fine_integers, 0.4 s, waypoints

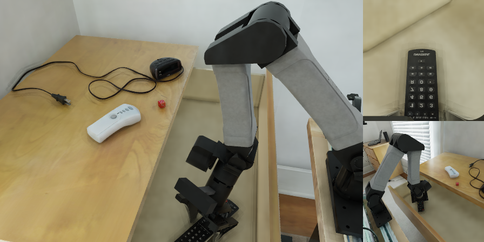R 272 34 -193, 31 51 -80, 85 -53 -1, 74. Camera 224 441 476, 20 -75 -63, -97 -25 0
27192,3407,-19340,-23759,-13093,-7793,7400

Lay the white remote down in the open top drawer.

27353,3417,-3601,-23716,-13294,-7817,7400
